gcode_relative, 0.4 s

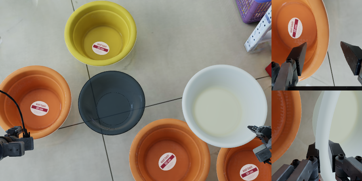R 329 -399 230, 50 31 -81, 57 57 58, 14. L 346 400 158, 33 -13 -94, -94 0 -33, 55. Camera 92 10 1440, 31 -1 -95, -4 -100 0

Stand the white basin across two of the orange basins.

T1 G91 G1 X-50.0 Y-0.2 Z2.1 A-0.2 B0.2 C5.8 S0.0
